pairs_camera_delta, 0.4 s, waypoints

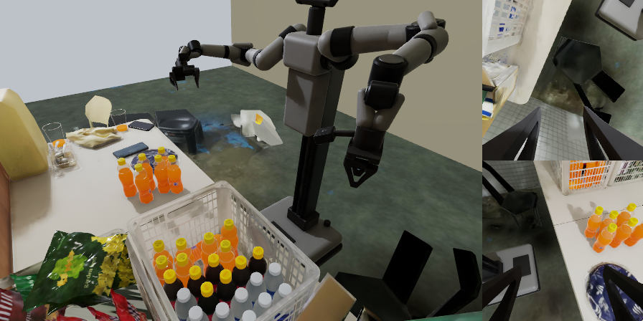R -242 -335 1233, 29 90 -33, -94 20 -29, 89. L 269 39 636, 0 82 57, 46 -50 73, 45. Base. Camera 772, 0 -83 -56

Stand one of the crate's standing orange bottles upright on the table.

R: position x=+0 y=+0 z=+0 rotation rx=+0.0 ry=-0.1 rz=+0.1 | L: position x=+0 y=+0 z=+0 rotation rx=+0.0 ry=+0.0 rz=+0.0 grip=-1 | base forward=+16 left=-11 turn_left=-0.1
